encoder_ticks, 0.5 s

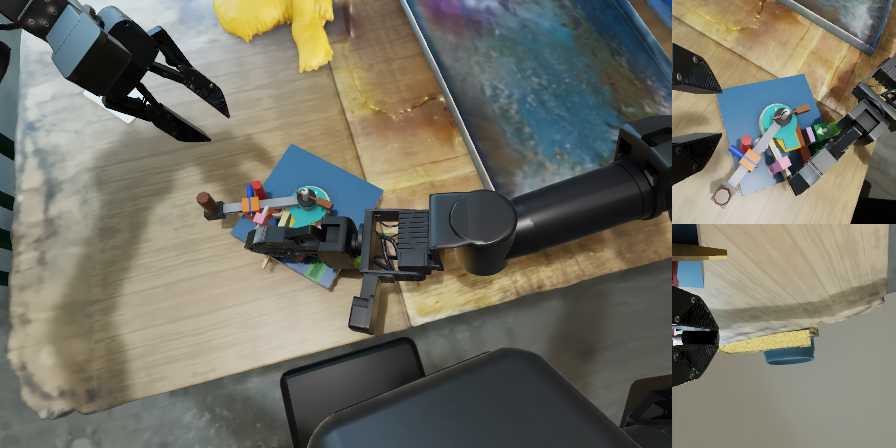R joints 95 -133 -66 -133 15 19 -6, 354 122 144, 33 91 -24, 18 19 97, 13. L joints 70 139 80 -67 38 -35 -89, 498 133 274, -13 -45 -88, -50 80 -33, 37. Camera 170 38 709, 31 -8 -95, -25 -97 0
3125,538,1298,532,2224,2266,1978,13,2846,3635,2960,1283,2476,1654,1032,37

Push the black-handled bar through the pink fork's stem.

3121,543,1297,545,2221,2254,1977,0,2846,3635,2960,1283,2476,1654,1032,37
